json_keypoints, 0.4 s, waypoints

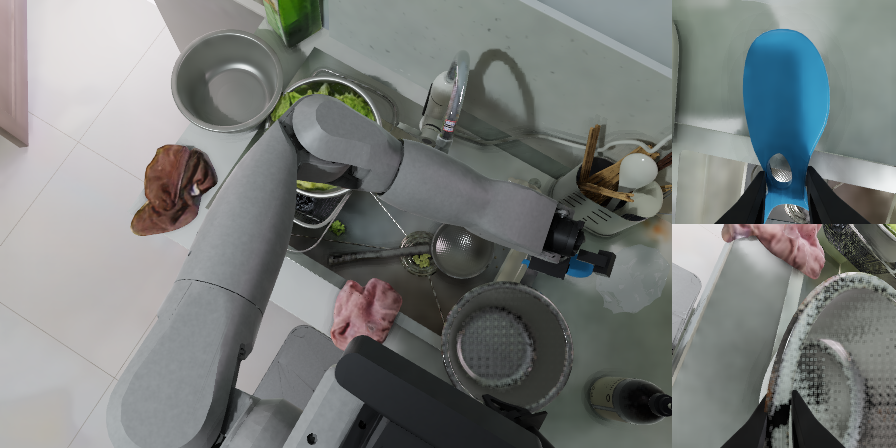R 215 -186 109, 31 72 -63, 79 18 59, 12. L 532 -184 59, 14 -26 -95, -98 -16 -10, 25. Camera 142 88 1202, 20 11 -97, 50 -87 0
{"right": {"points": [178.3, -272.1, 184.7, 202.2, -189.1, 99.9, 227.7, -183.3, 118.7]}, "left": {"points": [514.9, -152.7, 173.9, 509.8, -187.5, 56.9, 554.3, -180.4, 61.6]}}

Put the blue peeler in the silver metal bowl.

{"right": {"points": [178.3, -272.2, 184.7, 207.1, -188.2, 103.3, 222.9, -184.6, 115.1]}, "left": {"points": [520.8, -137.9, 301.9, 536.1, -184.7, 192.0, 555.4, -180.4, 194.7]}}
